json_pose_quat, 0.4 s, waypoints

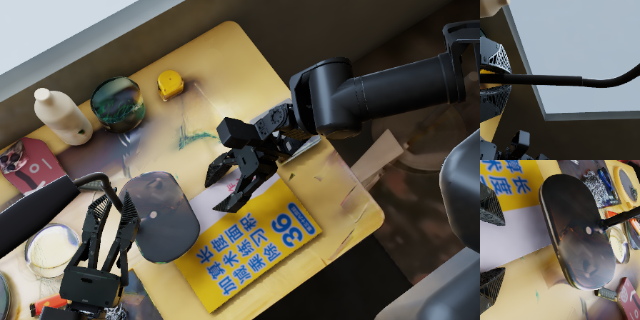R 357 124 16, 3 75 -67, 94 -25 -24, 55. L 382 261 261, 71 -71 -2, -71 -70 -7, 15. Camera 137 202 954, 26 -18 -95, -56 -83 0
{"right": {"position": [0.357, 0.124, 0.016], "rotation": [0.328, -0.752, -0.517, -0.244], "gripper": 0.055}, "left": {"position": [0.382, 0.261, 0.261], "rotation": [0.243, 0.651, -0.298, 0.655], "gripper": 0.015}}

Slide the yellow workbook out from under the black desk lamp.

{"right": {"position": [0.298, 0.118, 0.011], "rotation": [0.331, -0.749, -0.524, -0.235], "gripper": 0.054}, "left": {"position": [0.382, 0.262, 0.261], "rotation": [0.244, 0.650, -0.299, 0.655], "gripper": 0.000}}
